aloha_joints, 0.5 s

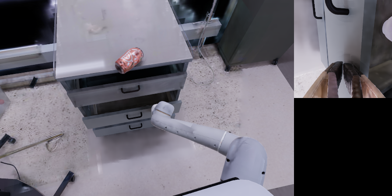R joints -34 67 73 82 -90 60 -34, 631 -190 -387, 49 -4 -87, 87 -6 49, 0. Camera 157 -10 672, 47 -13 -87, -26 -97 0
[-0.593, 1.174, 1.276, 1.439, -1.575, 1.039, -0.589, 0.00]

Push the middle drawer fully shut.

[-0.569, 1.179, 1.265, 1.394, -1.565, 1.033, -0.612, 0.00]
